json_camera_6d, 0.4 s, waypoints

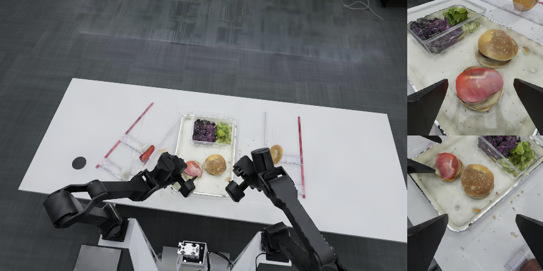R 131 145 898, -38 2 93, 74 -60 31, 85. L -63 137 983, 61 -16 77, 63 69 -36, 85. Camera 999, 2 -46 -89
{"right": {"position": [0.131, 0.145, 0.898], "rotation": [-0.565, -0.797, -0.215, 0.735, -0.604, 0.307], "gripper": 0.085}, "left": {"position": [-0.063, 0.137, 0.983], "rotation": [0.477, -0.705, -0.525, 0.628, 0.691, -0.357], "gripper": 0.085}}

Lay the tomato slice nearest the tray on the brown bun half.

{"right": {"position": [0.131, 0.145, 0.898], "rotation": [-0.565, -0.796, -0.216, 0.735, -0.605, 0.307], "gripper": 0.086}, "left": {"position": [-0.107, 0.129, 0.890], "rotation": [0.572, -0.723, -0.388, 0.630, 0.690, -0.357], "gripper": 0.086}}
